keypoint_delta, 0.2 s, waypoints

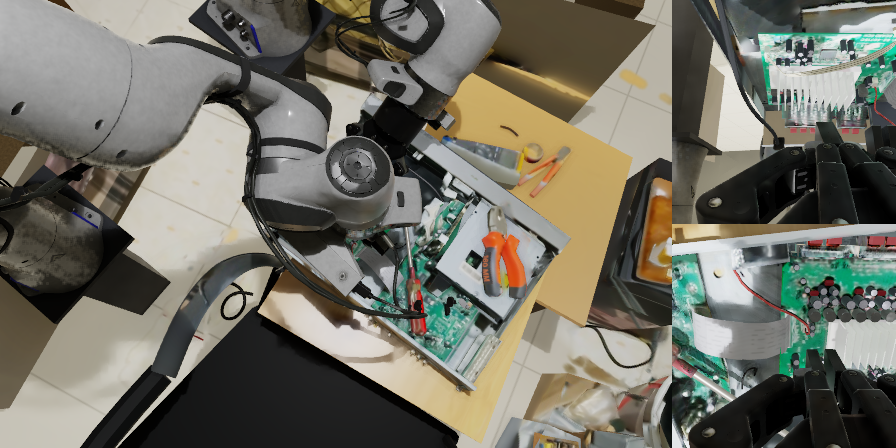R 35 877 240, 3 100 6, -71 -2 70, 9. L 29 862 324, -53 67 -53, 71 0 -71, 1. Camera 959, 0 96 28, 100 0 0

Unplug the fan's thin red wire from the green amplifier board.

R502510497501500503508501497 L497505491497500503504500496
